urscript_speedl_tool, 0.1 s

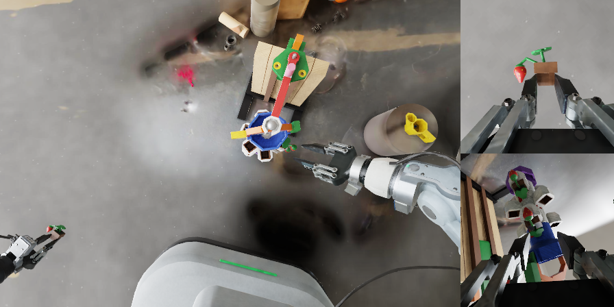R 139 651 44, -73 62 30, -55 -28 -78, 40. L -610 846 -212, 20 94 27, 79 0 -61, 22. Camera 967, -5 100 7, 100 5 0

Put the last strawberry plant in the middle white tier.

speedl(in_tool([0.010, 0.005, -0.002, -0.05, -0.02, 0.12]), a=5) # right
rq_move(152) # right
speedl(in_tool([0.068, 0.010, -0.024, 0.00, 0.03, 0.03]), a=5) # left
rq_move(255) # left
